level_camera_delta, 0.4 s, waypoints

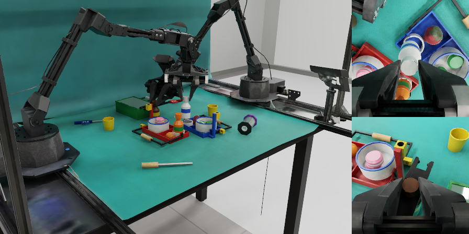R -80 383 1206, -43 42 -80, -88 0 47, 20. L 36 348 1151, 0 99 14, 100 1 -8, 21. Camera 463, 0 35 94, 100 0 0

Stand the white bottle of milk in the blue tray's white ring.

R500500500500501499492 L504498499501500498489
